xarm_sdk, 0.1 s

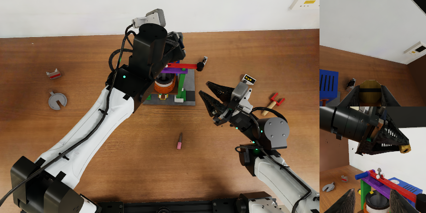R 317 -110 286, 65 74 18, 75 -66 0, 35. L 466 -33 321, 81 -48 -33, -20 -76 62, 24. Camera 70 30 787, 37 -2 -93, -3 -100 1
right.set_servo_cartesian([316.7, -109.6, 285.6, 0.3, -79.6, -131.4])
right.set_gripper_position(296)
left.set_servo_cartesian([465.7, -33.5, 321.0, 117.9, -45.1, 38.7])
left.set_gripper_position(202)

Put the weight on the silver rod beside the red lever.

right.set_servo_cartesian([320.0, -118.1, 282.2, -2.4, -79.5, -131.7])
left.set_servo_cartesian([454.2, -16.0, 324.5, 126.8, -58.8, 37.6])
left.set_gripper_position(0)
